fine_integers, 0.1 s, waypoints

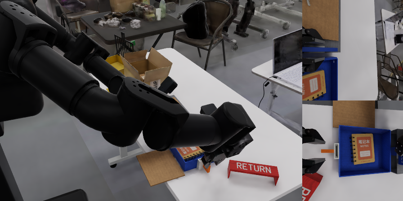R 491 -353 70, 2 34 -94, 100 -5 1, 32. L 499 -114 74, 76 -4 -64, -6 -100 0, 31. Camera 39 -869 761, 34 75 -56, 91 -42 0
49075,-35329,6989,-20869,-19903,-3705,3206,49925,-11377,7438,28266,-816,13162,3117

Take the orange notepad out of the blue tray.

48986,-34160,7003,-22363,-18481,-3674,4142,47956,-11132,9169,28385,-625,13128,3206
